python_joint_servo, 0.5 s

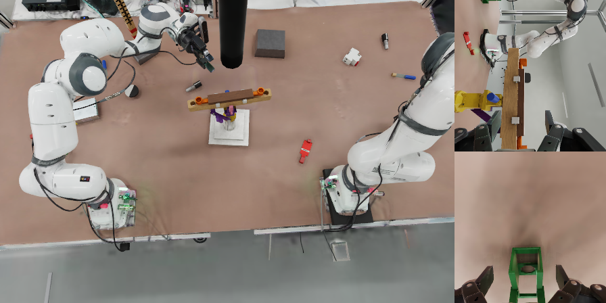R joints -14 24 -41 -138 22 123 -13, 198 -809 35, -25 44 -86, -86 -50 0, 82. L joints -6 54 -29 -70 -56 75 30, 435 41 321, -81 -59 1, 1 0 100, 60. Camera -177 11 1164, 29 -1 -96, -6 -100 0
right.servo_j([-0.236, 0.424, -0.711, -2.402, 0.392, 2.148, -0.219])
right.gripper.move(0.082)
left.servo_j([-0.102, 0.950, -0.510, -1.227, -0.969, 1.316, 0.522])
left.gripper.move(0.060)

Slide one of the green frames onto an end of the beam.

right.servo_j([-0.236, 0.433, -0.710, -2.408, 0.395, 2.161, -0.223])
right.gripper.move(0.079)
